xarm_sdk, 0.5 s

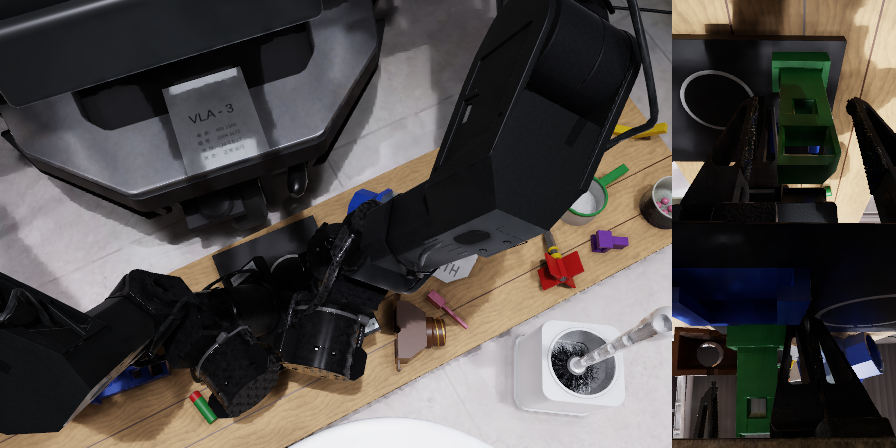R 245 27 163, -8 64 -76, -99 -13 0, 0. L 274 64 203, 0 1 -100, 100 7 0, 53. Camera 427 4 912, -33 12 -94, 34 94 0
right.set_servo_cartesian([244.6, 27.3, 162.5, -179.6, 40.4, -82.5])
right.set_gripper_position(0)
left.set_servo_cartesian([273.9, 64.2, 202.6, 180.0, -0.4, 94.1])
left.set_gripper_position(445)

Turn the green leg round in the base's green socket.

right.set_servo_cartesian([244.4, 27.2, 162.5, -179.7, 40.4, -82.6])
left.set_servo_cartesian([273.4, 64.2, 199.6, 179.9, -0.3, 93.9])
left.set_gripper_position(0)
